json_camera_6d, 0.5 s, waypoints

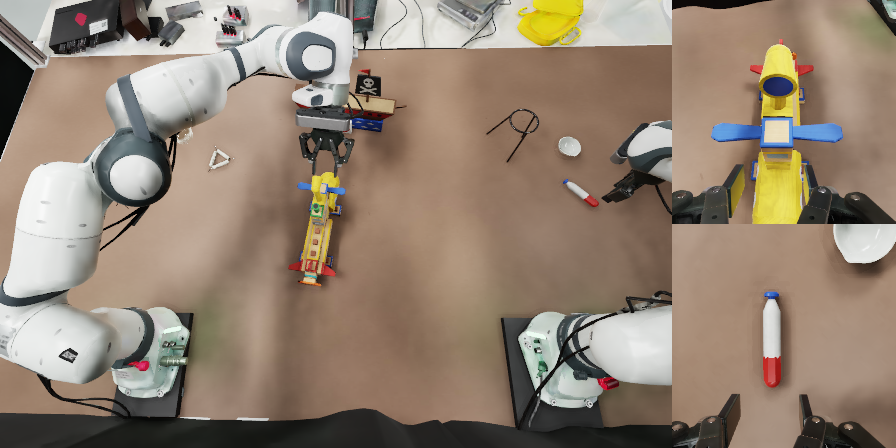R 766 -88 903, 6 33 94, 74 -65 18, 52. L -29 -140 872, -8 85 52, -98 -15 9, 54. Camera 946, -4 -32 -95
{"right": {"position": [0.766, -0.088, 0.903], "rotation": [-0.670, -0.686, 0.283, 0.740, -0.647, 0.184], "gripper": 0.052}, "left": {"position": [-0.029, -0.140, 0.872], "rotation": [-0.154, 0.502, -0.851, -0.985, -0.149, 0.090], "gripper": 0.054}}

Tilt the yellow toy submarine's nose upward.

{"right": {"position": [0.764, -0.091, 0.905], "rotation": [-0.678, -0.688, 0.259, 0.734, -0.654, 0.181], "gripper": 0.052}, "left": {"position": [-0.029, -0.140, 0.871], "rotation": [-0.156, 0.500, -0.852, -0.985, -0.149, 0.093], "gripper": 0.054}}
